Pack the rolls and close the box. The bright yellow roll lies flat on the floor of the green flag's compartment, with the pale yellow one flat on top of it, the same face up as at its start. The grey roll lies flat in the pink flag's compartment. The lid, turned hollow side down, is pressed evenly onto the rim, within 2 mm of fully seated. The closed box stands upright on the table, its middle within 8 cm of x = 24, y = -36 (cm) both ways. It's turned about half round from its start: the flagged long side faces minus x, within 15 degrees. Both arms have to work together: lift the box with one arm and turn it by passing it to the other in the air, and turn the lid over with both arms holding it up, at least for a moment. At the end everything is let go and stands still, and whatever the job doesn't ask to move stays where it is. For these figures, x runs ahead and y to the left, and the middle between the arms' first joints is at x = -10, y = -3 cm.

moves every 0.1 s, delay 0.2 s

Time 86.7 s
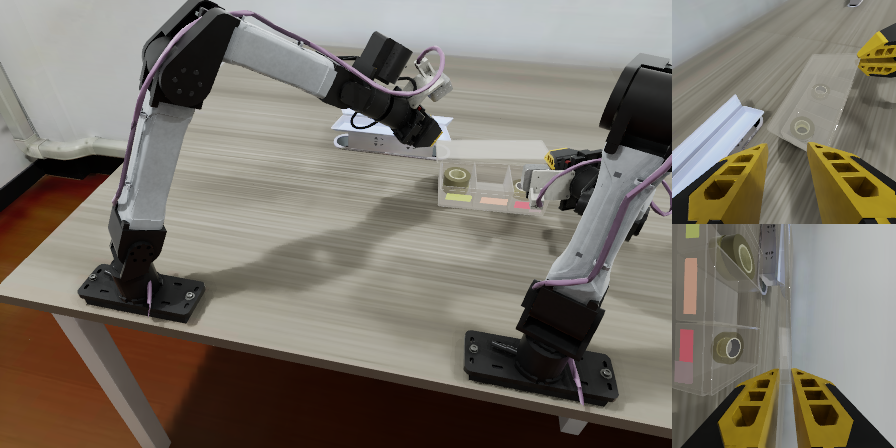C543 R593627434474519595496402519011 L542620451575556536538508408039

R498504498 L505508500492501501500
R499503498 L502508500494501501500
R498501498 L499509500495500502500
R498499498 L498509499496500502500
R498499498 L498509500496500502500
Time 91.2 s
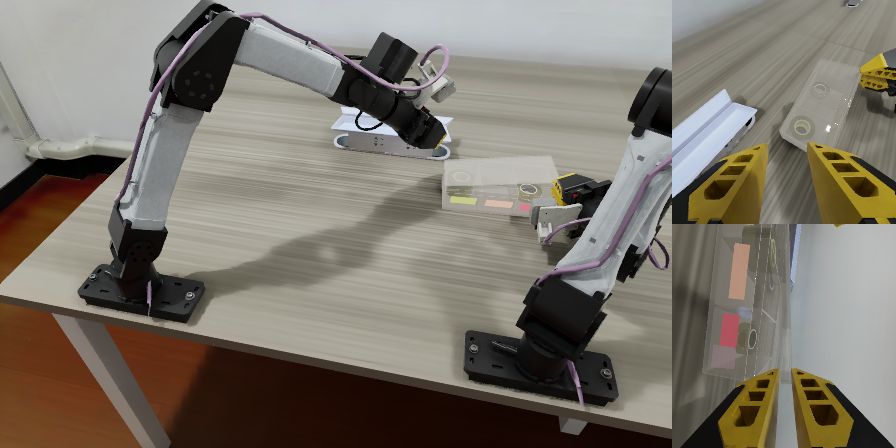C543 R597636428473510596487401507011 L544623451575559531539500408039

R502501501
R502501501
R502501500
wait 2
R501501500500500500514 L510503498
R501501500500500500505 L521506495
R499501500 L534511493
R496501499500497501495 L541522489500501502500
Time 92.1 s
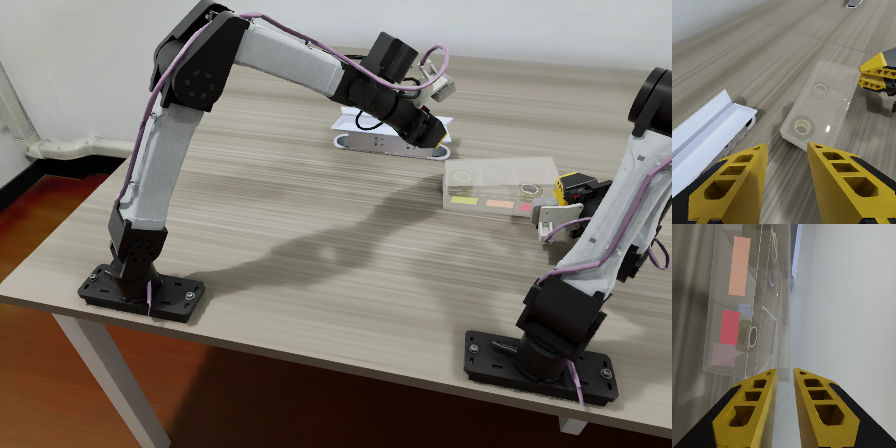C543 R599636428476510596486401507019 L545622451575558531539500408039

R495502499500497501500 L543531485498501504500
R495502498500497501500 L529531488498500505500
R496503498500497501500 L527529491498499505500
R497503497501497500500 L529528491498499505500
R497504497501497500500 L534527492498498505500
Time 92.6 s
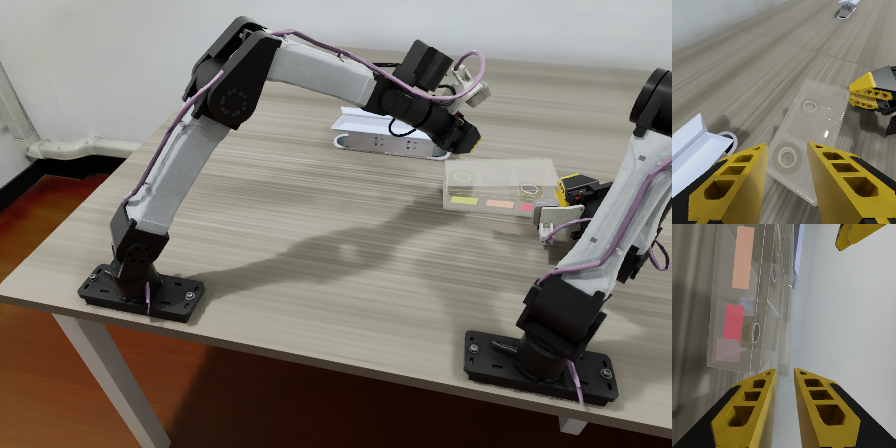C543 R600638428477511597487401508017 L560624448578555530536500407039

R496502497501496500500 L525530493498498506500
R496501498502496499500 L520533489497499507500
R496502498502496499500 L516532489497499507500
R496503497501496499500 L515530493498499506500
R496503497501497500500 L508528494498499506500
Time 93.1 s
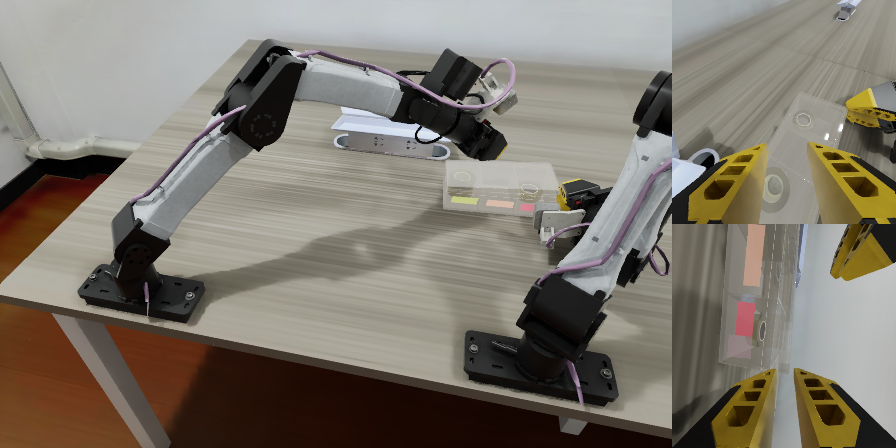C543 R600640428477512597487401509017 L573626446578554531537500407039

R498505496500497501500 L502526494498499507500
R499507495500497501500 L499524495498499507500
R498504496500497500500 L499522496498499506500
R498500495501496500500 L499522496498500505500
R498499494501495500500 L499524495498500505500
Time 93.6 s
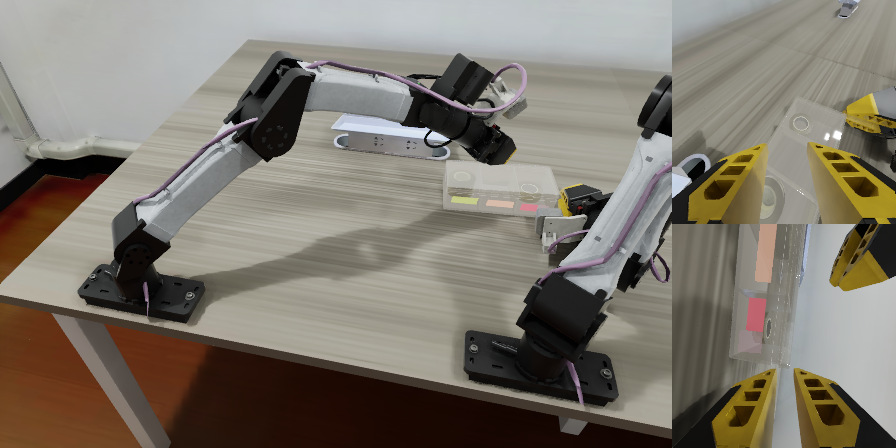C543 R602642427478512597487401509016 L576627446577555531537500407039

R499499493501495501500 L499523495498500505500
R497500494500495501500 L499516496499500504500
R495500494500495501500 L499506498
R495500495500495502500 L500497501
R495498496500495502500 L501494502
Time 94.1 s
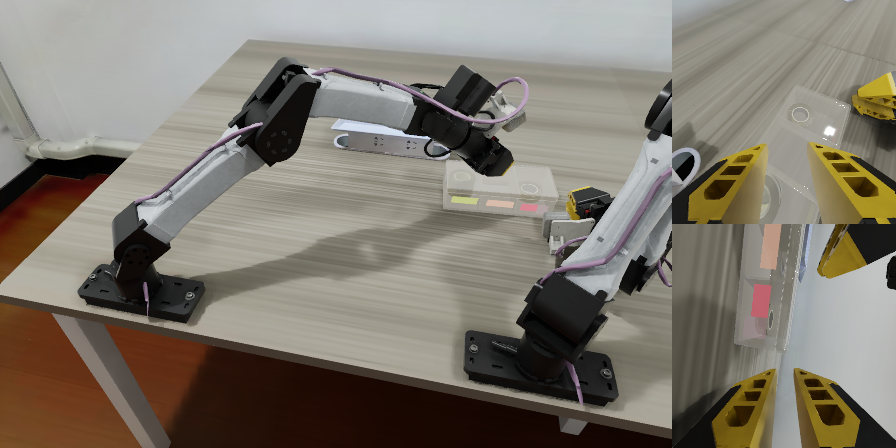C543 R605642425479512597486401509016 L575634444574560530537500407039

R493498497500495501500 L501493502
R492498498500495501500 L501494502
R491497498501495501500 L500495501
R492495499501495501500 L500496501
R492495499501495501500 L500497500
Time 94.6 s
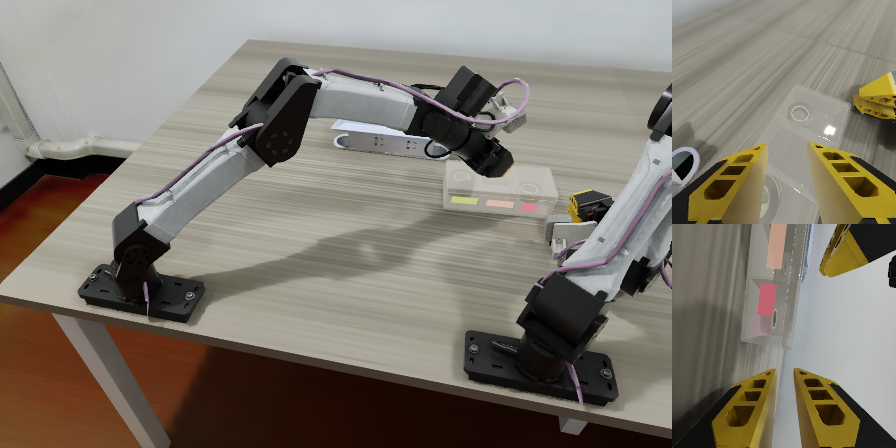C543 R605643424478513597486401510016 L576634444574560530538500407039

R493495499501496501500 L500497500
R495495499 L500497500
R497496500 L500497500
R499498500 L500497500
L501497500
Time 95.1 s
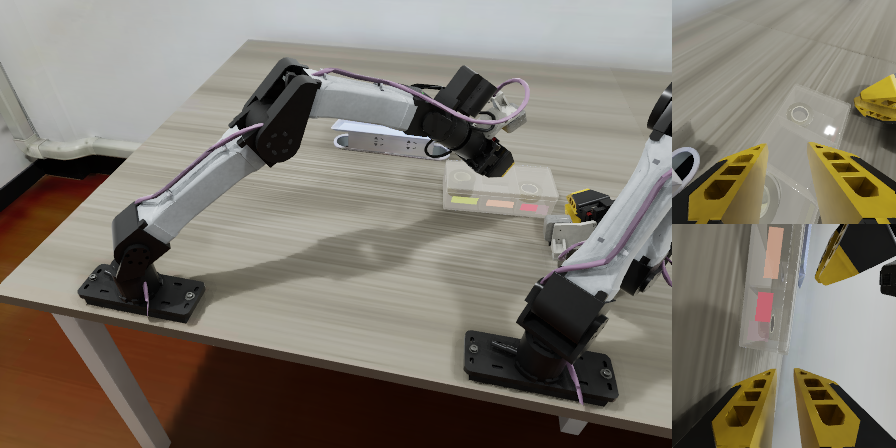C543 R604642424474512596486401508016 L576634444574560530538500407039

L500497500
L500497500
L500497500
L500498499
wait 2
L499503499
L499508498
L499513498
L500512498
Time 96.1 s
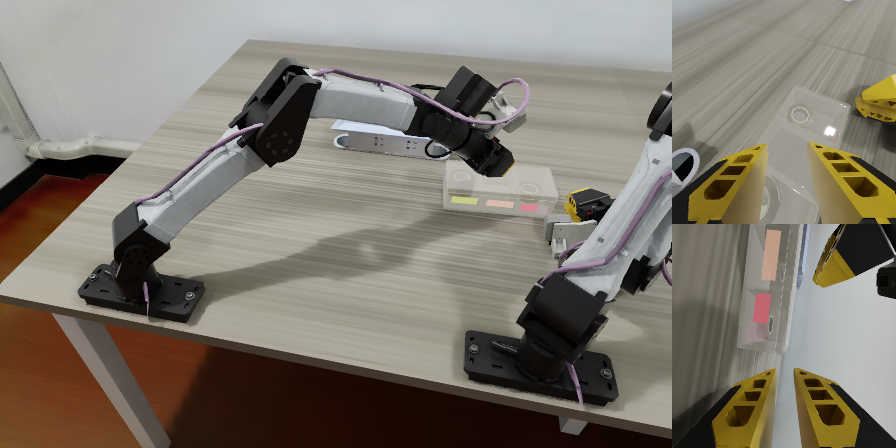C543 R604642424474511596487401508016 L576635444574559530538500407039

L501510499
L501506499
L501507499
L501508500
L501511499
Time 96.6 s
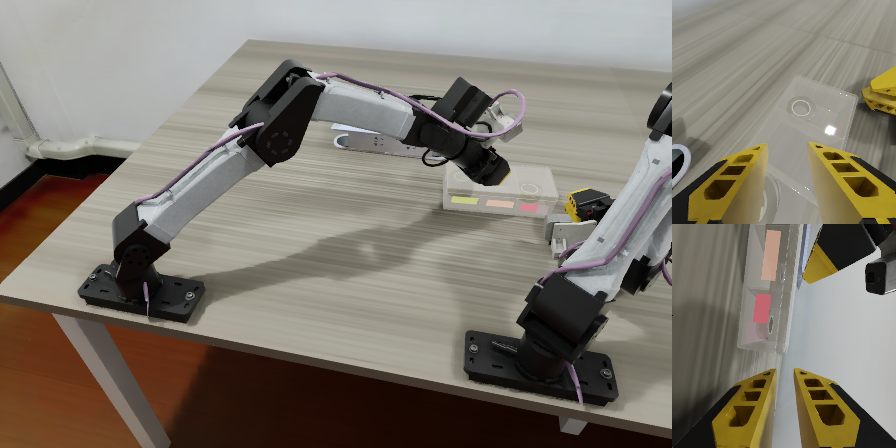C543 R604642424474511596487401508016 L575639444574560530538500407039

L500512499
L500514499
L500515499
L500514499
L499515499
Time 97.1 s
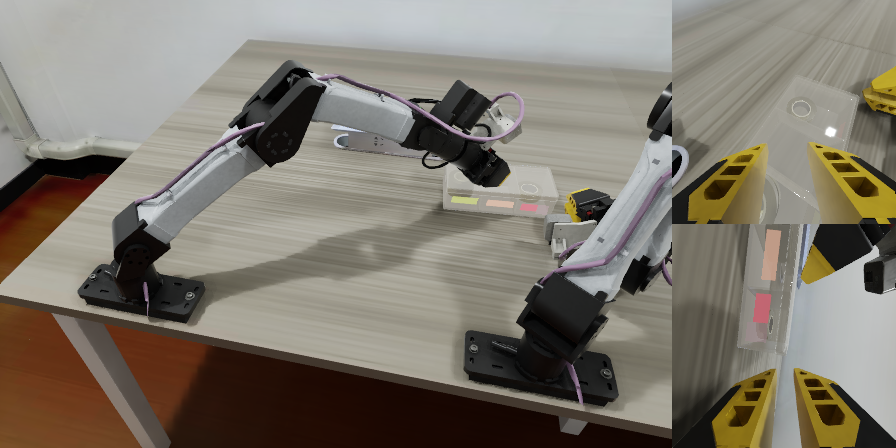C543 R604642424474512596487401508016 L575639444575558531538500407039

L498516499
L499515498
L499514498
L499514498
L499513499
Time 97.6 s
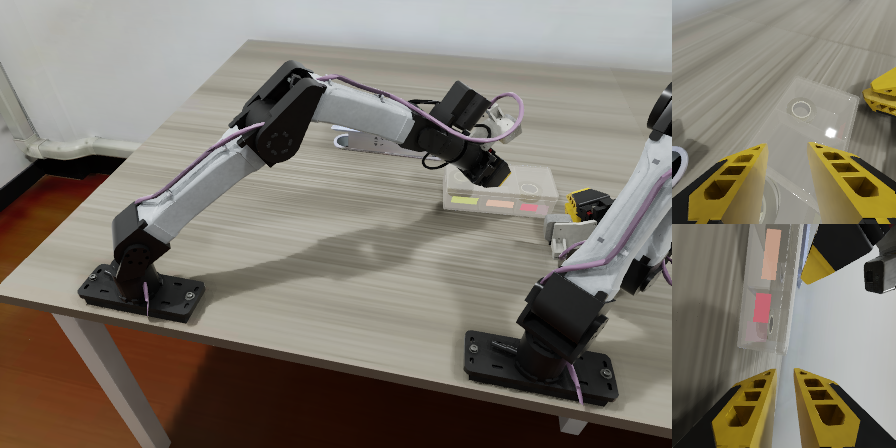C543 R604642424474512596487401508016 L575640444576558531538500407039

L499513499
L499513499
L499512499
L499509499
L499506500
L498506499
L498506499
L498506499
